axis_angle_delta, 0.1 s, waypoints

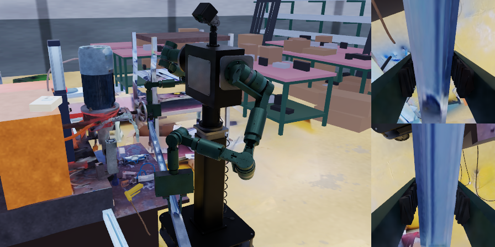R 114 -594 81, 3 16 -99, 96 -27 -1, 36. L 405 442 128, -1 3 -100, -96 27 1, 36. Base. Camera 863 1463 904, -42 -84 -34, -90 44 0

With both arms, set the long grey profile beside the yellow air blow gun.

right position: 1.4 0.0 1.1; rotation: -0.97 0.21 -0.13 2.4; gripper: 0.0
left position: 0.2 0.3 2.3; rotation: -0.97 -0.23 0.06 2.7; gripper: 0.0
base: 0.0 0.0 -0.1
